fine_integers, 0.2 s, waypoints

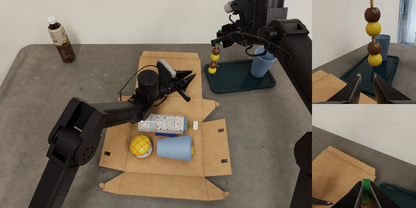R 578 -189 268, 72 39 -57, 46 -89 -2, 8. L 537 -112 130, 55 -83 -3, -83 -55 0, 16. Camera 1 -4 718, 57 2 -82, 1 -100 -1
57786,-18923,26803,-25180,-6022,-13067,763,53665,-11211,12990,16573,-8898,16065,1572

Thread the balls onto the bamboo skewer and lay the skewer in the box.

56168,-15157,29676,-23658,-8332,-12930,0,53665,-11211,12990,16550,-8907,16058,1462
